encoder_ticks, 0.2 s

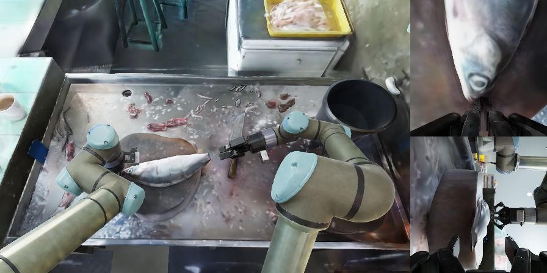R joints 79 -40 80 -52 -33 -79, 567 -65 122, -35 93 -11, -4 10 99, 63. L joints 67 -83 125 -128 -83 -124, 450 312 111, -3 14 -99, -98 -21 0, 8. Camera 165 -36 1015, 47 4 -88, 8 -100 0
2944,1595,2954,1453,1678,1151,63,2813,1106,3473,588,1101,637,8

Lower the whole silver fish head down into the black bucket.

2944,1595,2954,1453,1678,1151,64,2795,1112,3463,594,1098,620,8
